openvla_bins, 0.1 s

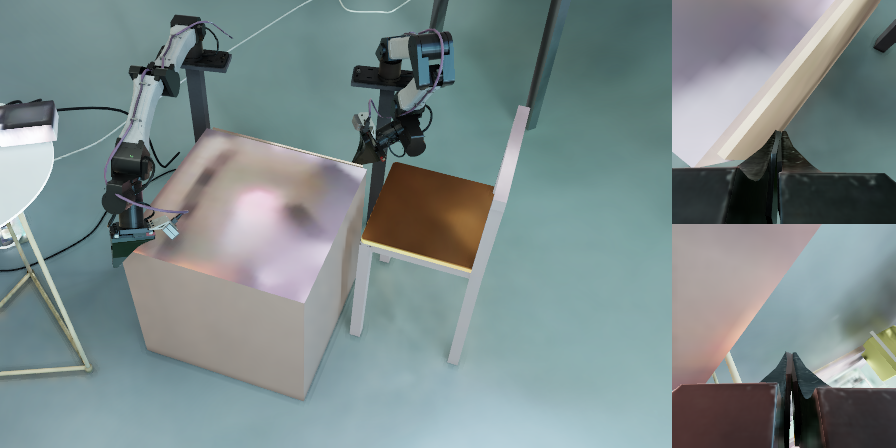R -522 91 1716, -3 96 28, 36 27 -89, 0. L 54 -175 2032, -87 46 15, -30 -75 58, 0. Camera 1802, 4 -68 -73

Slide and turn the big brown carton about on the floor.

128 126 138 136 130 129 0 128 132 122 121 128 129 0
